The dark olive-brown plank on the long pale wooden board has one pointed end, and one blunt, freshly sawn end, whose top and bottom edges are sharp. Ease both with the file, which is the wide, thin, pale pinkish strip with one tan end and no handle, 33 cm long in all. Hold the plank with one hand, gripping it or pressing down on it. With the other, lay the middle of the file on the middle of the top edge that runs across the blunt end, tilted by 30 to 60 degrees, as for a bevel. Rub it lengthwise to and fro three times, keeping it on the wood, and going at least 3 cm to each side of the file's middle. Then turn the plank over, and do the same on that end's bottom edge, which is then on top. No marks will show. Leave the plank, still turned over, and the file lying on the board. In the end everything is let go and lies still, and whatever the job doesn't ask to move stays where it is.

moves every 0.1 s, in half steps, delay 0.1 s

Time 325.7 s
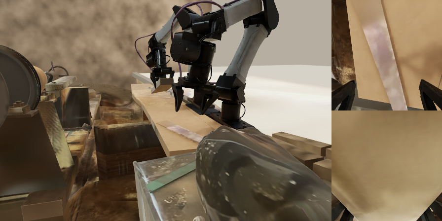C515 R494536523510590458599493508074 L514543409483598508597515517079

L474478593528536530500
L473476590527536532500
L473476587527534532500
L472476584526534533500
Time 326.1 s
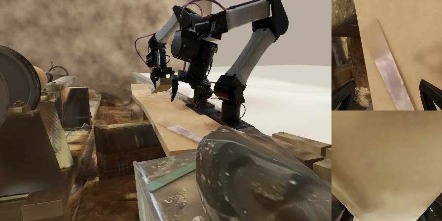C515 R494536523510590458599493508074 L511539423472593523596529500079

L471474583526536533500
L468472579527536536500
L465470577526536538500
L466470576527536539500
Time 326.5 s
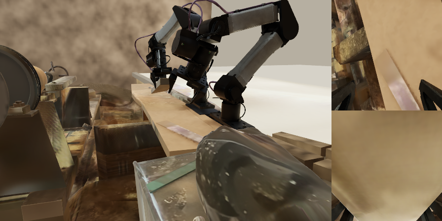C515 R494536523510590458599493508074 L508536435464585538589544486079

L466468576527536539500
L465466573526536541500
L467462574525536542500
L468462572527536543500
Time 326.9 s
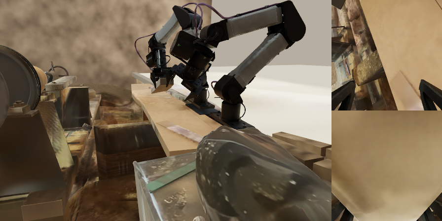C515 R494536523510590458599493508074 L505533447461574554577559475079

L469460571527536543500
L469458568530536543500
L470456569530538543500
L474460571529538540500
